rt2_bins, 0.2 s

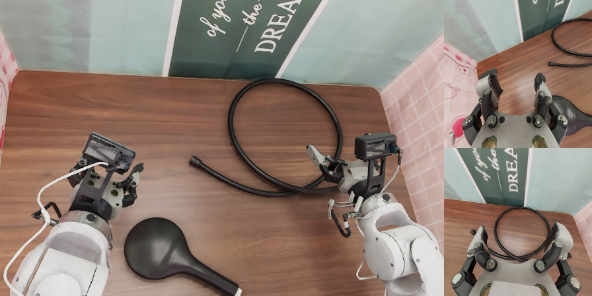R 457 -245 215, 96 14 -25, 15 -99 1, 120. L 426 183 198, 87 -29 -40, -37 -92 -15, 71. Camera 159 192 871, 38 -27 -89, -11 -96 25

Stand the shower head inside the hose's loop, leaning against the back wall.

0 128 128 128 128 128 128 0 123 112 121 139 134 114 107
